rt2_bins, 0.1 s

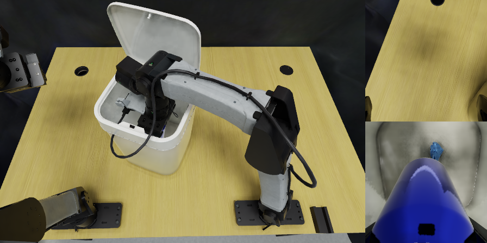R 225 61 152, 5 10 -99, 93 -37 1, 63. L 245 358 329, 51 18 -84, 32 -95 -1, 97. Camera -87 -1 716, 50 -2 -86, -2 -100 1

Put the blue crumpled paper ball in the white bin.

0 128 128 125 128 128 128 98 128 128 129 128 128 128 4
